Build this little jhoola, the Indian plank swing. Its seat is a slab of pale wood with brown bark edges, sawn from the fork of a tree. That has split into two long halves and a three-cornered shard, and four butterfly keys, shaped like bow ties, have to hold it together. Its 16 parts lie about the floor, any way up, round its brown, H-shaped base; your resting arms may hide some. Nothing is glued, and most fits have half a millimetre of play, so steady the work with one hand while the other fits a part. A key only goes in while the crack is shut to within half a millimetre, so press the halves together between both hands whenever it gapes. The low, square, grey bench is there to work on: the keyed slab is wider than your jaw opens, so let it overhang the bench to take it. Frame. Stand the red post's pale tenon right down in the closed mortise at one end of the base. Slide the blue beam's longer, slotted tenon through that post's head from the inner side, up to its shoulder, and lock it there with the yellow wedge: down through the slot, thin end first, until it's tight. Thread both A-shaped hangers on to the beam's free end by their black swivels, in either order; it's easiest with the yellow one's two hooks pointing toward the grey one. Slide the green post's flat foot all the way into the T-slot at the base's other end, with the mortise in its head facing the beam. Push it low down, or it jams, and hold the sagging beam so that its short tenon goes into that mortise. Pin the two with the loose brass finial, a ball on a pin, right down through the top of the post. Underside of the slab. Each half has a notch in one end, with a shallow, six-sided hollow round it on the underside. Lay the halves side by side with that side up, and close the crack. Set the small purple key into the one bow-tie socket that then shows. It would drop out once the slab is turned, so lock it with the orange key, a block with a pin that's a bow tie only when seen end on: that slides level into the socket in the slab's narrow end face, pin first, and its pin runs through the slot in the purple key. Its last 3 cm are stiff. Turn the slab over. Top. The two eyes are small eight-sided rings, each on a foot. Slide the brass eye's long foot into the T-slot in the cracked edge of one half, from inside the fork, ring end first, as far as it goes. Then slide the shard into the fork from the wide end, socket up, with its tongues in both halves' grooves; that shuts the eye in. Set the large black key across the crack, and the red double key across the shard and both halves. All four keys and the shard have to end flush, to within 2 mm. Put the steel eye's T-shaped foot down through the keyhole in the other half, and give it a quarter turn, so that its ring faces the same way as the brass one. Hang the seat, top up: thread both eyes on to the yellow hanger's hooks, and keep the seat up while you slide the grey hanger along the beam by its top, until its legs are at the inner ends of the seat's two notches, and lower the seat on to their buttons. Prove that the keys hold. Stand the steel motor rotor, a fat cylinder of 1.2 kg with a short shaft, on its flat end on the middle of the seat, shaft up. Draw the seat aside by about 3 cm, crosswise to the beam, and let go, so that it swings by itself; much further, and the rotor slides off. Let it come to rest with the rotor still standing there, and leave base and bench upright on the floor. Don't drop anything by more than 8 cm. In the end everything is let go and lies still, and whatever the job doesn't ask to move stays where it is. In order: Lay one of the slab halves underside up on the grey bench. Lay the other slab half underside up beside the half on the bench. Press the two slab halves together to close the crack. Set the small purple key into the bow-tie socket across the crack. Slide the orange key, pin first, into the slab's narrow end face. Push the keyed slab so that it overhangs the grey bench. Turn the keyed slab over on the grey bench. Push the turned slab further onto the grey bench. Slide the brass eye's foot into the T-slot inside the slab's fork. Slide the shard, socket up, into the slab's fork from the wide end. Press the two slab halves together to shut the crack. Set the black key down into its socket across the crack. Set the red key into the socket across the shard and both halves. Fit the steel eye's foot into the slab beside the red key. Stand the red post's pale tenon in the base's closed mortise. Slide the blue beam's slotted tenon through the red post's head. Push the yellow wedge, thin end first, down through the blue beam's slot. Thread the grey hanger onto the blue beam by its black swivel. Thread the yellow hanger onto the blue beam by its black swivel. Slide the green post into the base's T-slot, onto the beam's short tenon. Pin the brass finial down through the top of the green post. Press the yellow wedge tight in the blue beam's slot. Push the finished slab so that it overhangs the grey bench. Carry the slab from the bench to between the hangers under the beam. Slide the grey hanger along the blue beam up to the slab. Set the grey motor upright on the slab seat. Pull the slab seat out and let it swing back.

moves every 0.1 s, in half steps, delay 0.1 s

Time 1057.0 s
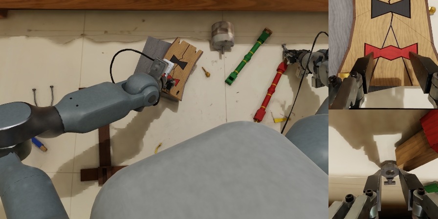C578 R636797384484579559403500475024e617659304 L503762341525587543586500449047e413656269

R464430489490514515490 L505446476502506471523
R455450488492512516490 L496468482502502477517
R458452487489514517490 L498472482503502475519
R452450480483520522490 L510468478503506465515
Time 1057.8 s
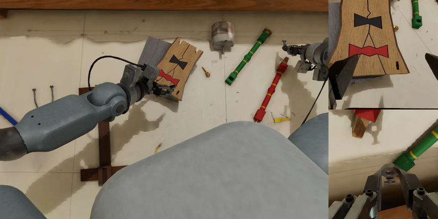C578 R625777378479584549403478497024e631632301 L504748332558570543577470444089e397651254

R464460493492514516490 L489506477499500478509
R457452484486520520490 L504498467502504467507
R471460491491514514490 L488512474499502480505
R462462492492514516490 L489526477499502480500
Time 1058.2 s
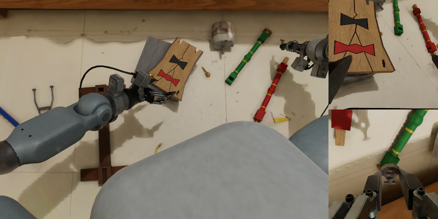C578 R619768375475586545406467511024e636625296 L503748327571557542569457442100e394654246

R455456483486520520490 L503522475502504467500
R469462491491514514490 L491534478499500480500
R461466490493514514490 L489550483499500480500e524552481
R450462479486520520490 L502550484502504467500e544574484
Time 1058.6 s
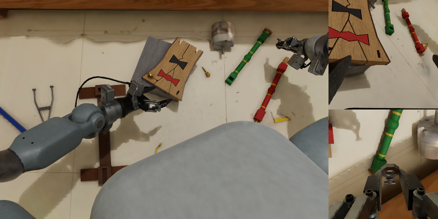C578 R611762372470586542413458525024e639621292 L503752322581543540559446440100e396660242

R463470484490512515490 L490558486499500480500
R460474487493512514490 L486564491498500482500
R450476479487518517490 L496556494502502471500
R452480480488514515490 L493566489499500480500
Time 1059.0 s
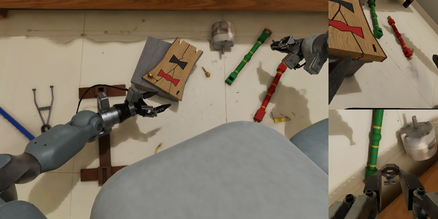C578 R603756368465586538422451539024e640618288 L503760319589525538545436438100e404672241

R448484480490512515490 L485546494
R441486474487516517490 L489512507
R444488473490514515490 L499498508
R441492474491514514490 L505496504
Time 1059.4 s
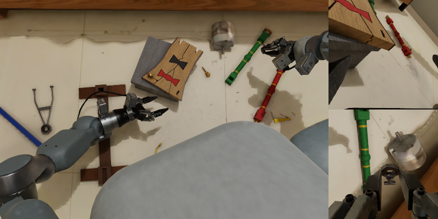C578 R592754364459584535433446551024e641617287 L502768318590521538542433439100e411679241

R440498471488516515490
R435500467488514515490
R436502465488514515490
R433502462487514517490
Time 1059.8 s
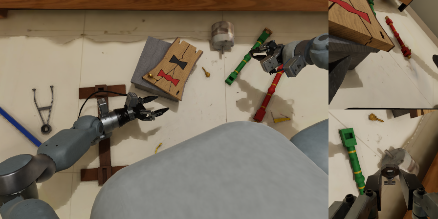C578 R580752359454582534446444562024e641617287 L502767318590521538541433439100e411679241

R435504463487514517490
R435504463488514515490
R435502463486516514490
R434502465486514516490
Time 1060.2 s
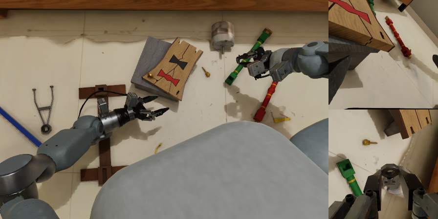C578 R567753353448579533460444573024e640619289 L502767318590521538541433439100e411679241

R434502465487514517490
R434504465487516519490
R443504464488514515490
R444506466486516516490e496524505
